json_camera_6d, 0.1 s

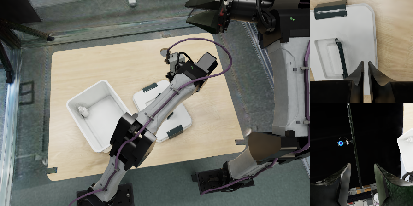R 91 -225 487, -90 -30 33, 18 44 88, 42. L 82 -46 794, -25 -10 96, 91 -35 20, 7. Camera 826, 0 -34 -94
{"right": {"position": [0.091, -0.225, 0.487], "rotation": [0.408, -0.846, 0.343, 0.178, 0.443, 0.879], "gripper": 0.042}, "left": {"position": [0.082, -0.046, 0.794], "rotation": [-0.321, -0.929, -0.182, 0.913, -0.354, 0.202], "gripper": 0.007}}

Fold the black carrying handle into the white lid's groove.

{"right": {"position": [0.091, -0.225, 0.487], "rotation": [0.408, -0.846, 0.343, 0.178, 0.443, 0.879], "gripper": 0.042}, "left": {"position": [0.058, -0.018, 0.786], "rotation": [-0.310, -0.937, -0.161, 0.847, -0.349, 0.402], "gripper": 0.034}}
